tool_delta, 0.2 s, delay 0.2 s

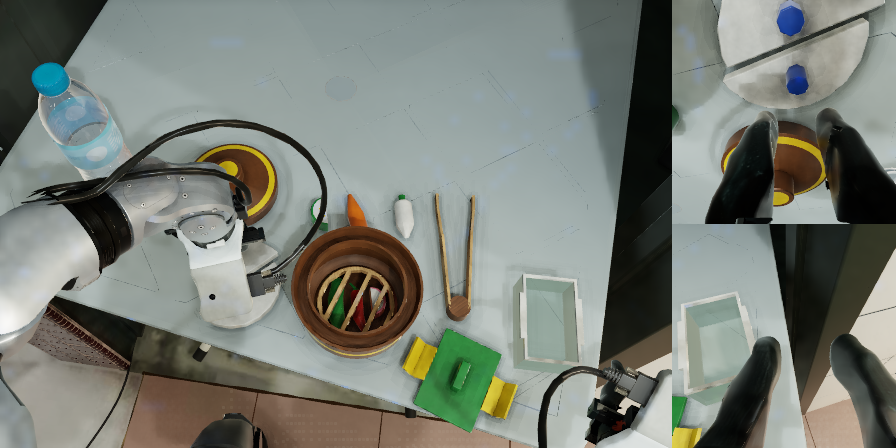R 282 572 112, 41 47 78, 89 0 -46, 26. L -122 617 270, -3 98 17, -97 1 -23, 21. Camera 681, 0 90 44, 100 0 0

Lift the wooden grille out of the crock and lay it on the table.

R500500500500500500501 L521453423506502528494
